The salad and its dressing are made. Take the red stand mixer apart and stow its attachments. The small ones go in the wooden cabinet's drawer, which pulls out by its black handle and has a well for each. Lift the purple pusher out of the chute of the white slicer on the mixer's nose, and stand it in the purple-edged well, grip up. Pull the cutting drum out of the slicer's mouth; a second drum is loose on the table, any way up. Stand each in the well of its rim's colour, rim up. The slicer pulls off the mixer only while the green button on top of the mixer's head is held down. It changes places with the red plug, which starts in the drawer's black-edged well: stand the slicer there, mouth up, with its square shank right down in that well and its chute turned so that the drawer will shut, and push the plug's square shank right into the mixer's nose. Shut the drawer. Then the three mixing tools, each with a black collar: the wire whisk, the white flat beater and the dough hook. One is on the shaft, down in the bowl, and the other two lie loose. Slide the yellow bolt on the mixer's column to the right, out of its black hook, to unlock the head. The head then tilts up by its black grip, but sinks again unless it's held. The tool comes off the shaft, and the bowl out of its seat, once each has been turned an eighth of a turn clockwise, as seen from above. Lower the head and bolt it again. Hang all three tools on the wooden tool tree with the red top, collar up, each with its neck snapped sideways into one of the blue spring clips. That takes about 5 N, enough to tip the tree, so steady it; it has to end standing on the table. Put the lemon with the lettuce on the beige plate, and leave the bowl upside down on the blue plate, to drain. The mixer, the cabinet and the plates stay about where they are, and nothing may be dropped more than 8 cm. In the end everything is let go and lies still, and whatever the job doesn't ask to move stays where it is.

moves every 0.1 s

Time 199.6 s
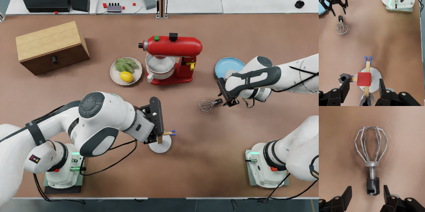C570 R586753352479598493467499594060e624596292 L495687297543590505509502400056e365607232

R496530508501498494500 L507520502
R495527510501499495500 L506517502
R496523510501499495500 L505514501
R497522510501499495500 L505513501
R497521509501499495500 L505514500
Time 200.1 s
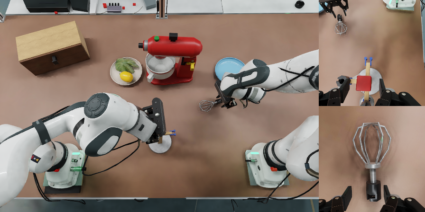C570 R585757352480598493467500594060e617598296 L497690297543590505509501400056e367605235

R498520509502499496500 L504513500
R498518509502499496500 L503511500
R499516509501499496500 L502509501
R500514509501500496500 L502508501
R500513510501500496500 L502508501
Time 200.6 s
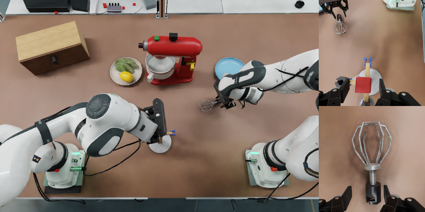C570 R584759352481598494466499594060e615599297 L497691297543590505509501400056e368604236

R500513510501500496500 L502508500
R501513507500500496500 L501507500
R502513504499500497460 L501506499499501500460
R504510501499500497460 L500503498499501500460
R504506500499500498460 L500501497500500500460
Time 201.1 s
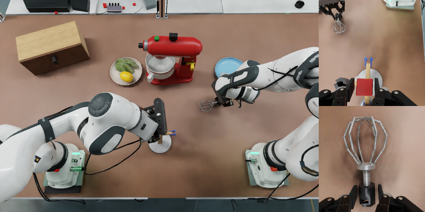C570 R584762355484598494466500594035e611601299 L498694298543590503508500400033e370603238

R502501499500500499460 L500499497500500500460
R501496498500500500471 L499498498500500500473
R501496497500500500471 L499497499500500500473
R501496497500500500471 L499497499500500500473
R501496497 L499497499
R501496497 L499497499
R501496497 L499497499
R501496497 L499497500
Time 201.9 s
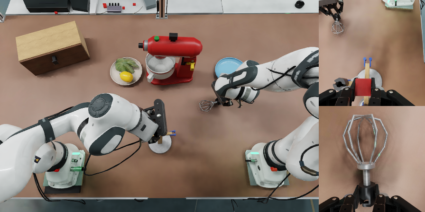C570 R584762355484599494466500594029e610601300 L498694297543590503508500400027e369603238

R501496497 L499497500
R501496497 L499497501
R501496497 L500497501
R501496497 L500498501
R501496497 L500500501
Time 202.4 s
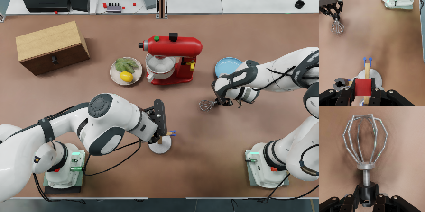C570 R584762355485599494465500594029e611601300 L498694297543590503508500400027e369603238

R501496497 L500503501
R501496497 L500503501
R500496498 L500503501
R499497498 L500503501
R498498499 L500503501
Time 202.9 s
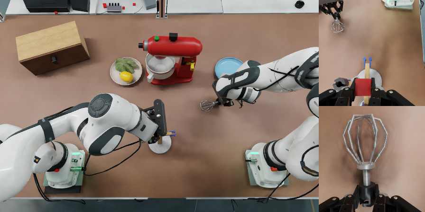C570 R585762354484599494466500594029e612600299 L498694297543590503508500400027e369603238

R498499499 L500503501
L500503501
L500502501
L500502501
L500502501
L500502501
L500502501
L500502501
L500502501
L500502501
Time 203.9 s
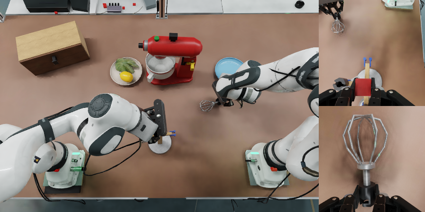C570 R585761354484599494466500594029e613600298 L498694297543590503508500400027e369603238

L500502501
L499502501
R500484501 L499502501
R500467501 L499502501
R498451499 L499502501
R495440494499500502490 L499502501
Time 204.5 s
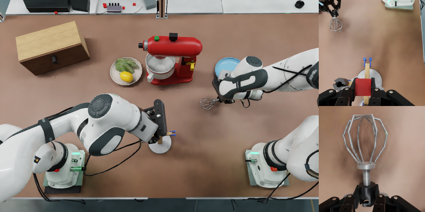C570 R585755356489599495465501594029e618598295 L498694297543590503508500400027e369603238

R489444490500498499490 L499502501
R486451489501496494490 L499502501
R472462485505491488490 L499502501
R460471482509485484490 L499502501
R447475476514480482490 L499502501
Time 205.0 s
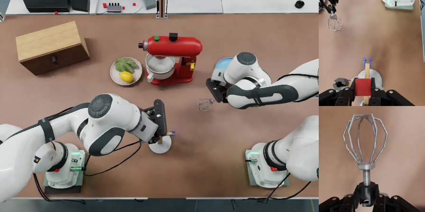C570 R576739350501600500455500589029e631594284 L498694297543590503508500400027e369603238

R440476472518477482490 L499502501
R441474467521476484490 L499502501
R445472463522475486490 L499502501
R453469461524475488490 L499502501
R459466461525475489490 L499502501
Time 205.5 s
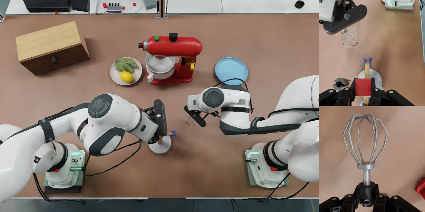C570 R555732335514594531428488568029e628594277 L498694297543590503508500400027e369603238

R465464462527476490490 L499502501
R468463462528476491490 L499502501
R471463463529476491490 L499502501
R473464464529477491490 L499502501
R475466466529477492490 L499502501
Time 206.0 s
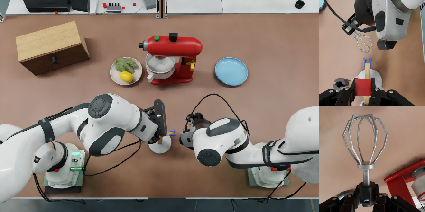C570 R544720319508574567409478536029e629594269 L498694297543590503508500400027e369603238

R476468467529477492490 L499502501
R478472469529478492490 L499502501
R479476470530479491490 L499502501
R479483472530480491490 L499502501
R479490473529480491490 L499502501
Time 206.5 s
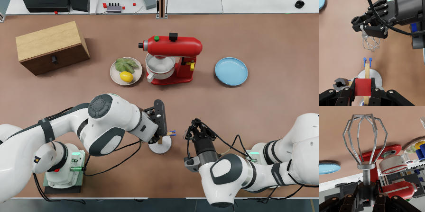C570 R537707309489541591402478498029e627594265 L498694297543590503508500400027e369603238

R479498476529481490490 L499502501
R479502479529482490490 L499502501
R479507483526484490490 L499502501
R478512485523486491490 L499502501
R474515487517491492490 L499502501
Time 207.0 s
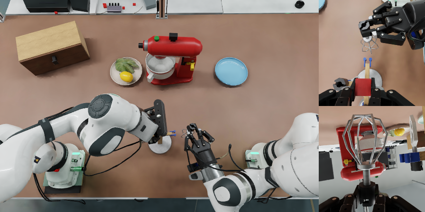C570 R531703304468508594405492468029e611597267 L498694297543590503508500400027e369603238

R470516489511495494490 L499502501
R468517490506499495490 L499502501
R467517492502501496490 L499502501
R477516495501503496490 L499502501
R486514497500503496490 L499502501
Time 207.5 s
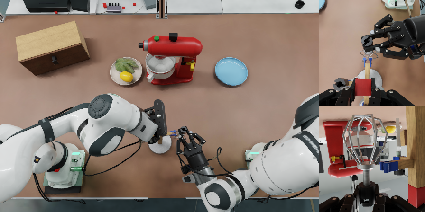C570 R521705301463502593407495463029e599602269 L498694297543590503508500400027e369603238

R493511498501503495490 L499502501
R496509498501502495490 L499503501
R497508499501502496490 L499503501
R497508499501502496490 L499503501
R497508499501502496490 L499502502
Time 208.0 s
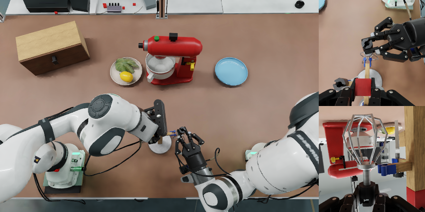C570 R520706301464502593407496464029e596603270 L498694297543590504508500400027e369603238

R498507499501502496490 L499502501
R498504499500501497490 L499502501
L499503501
L499502501
R502497501 L499502501
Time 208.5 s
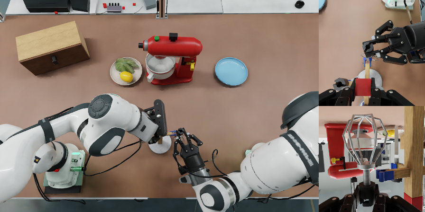C570 R519708301465503594406499465029e593605270 L498694297543590504508500400027e369603238

R502497501 L499502501
R502497501 L499503501
R502497501 L499502501
R502497501 L499502501
R502497501 L499502501
R502497501 L499503501
R502497501 L499502501
R502497501 L499502501
R502498501 L499502501
R503499501 L499502501
R503500501 L499502501
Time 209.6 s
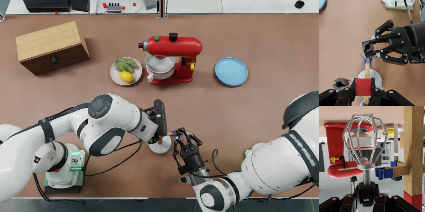C570 R519707301465502594406498465029e594604270 L498694297543590504508500400027e369603238

R503501501 L499502501
R503502501 L499502501
R502502501 L499503501
R502501500 L499502501
L499502501
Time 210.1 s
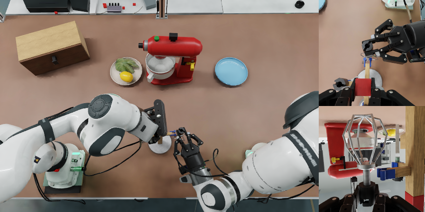C570 R520708301465503594406499465029e594604270 L498694297543590504508500400027e369603238

L499502501
L499503501
R497500500 L499503501
R494501500 L499503501
R493501500501501500490 L499502501
R489501499 L499502501
R486501499 L499503501
R485501499 L499503501
R487502499 L499503501
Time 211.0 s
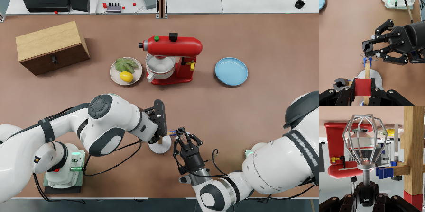C570 R519707301465503594406499465029e594604270 L498694297543590504508500400027e369603238

R489504500 L499503501
R490504500 L499502501
R491505500 L499503501
R491505500 L499503501
R491505500 L499503501
R492506499 L499502501
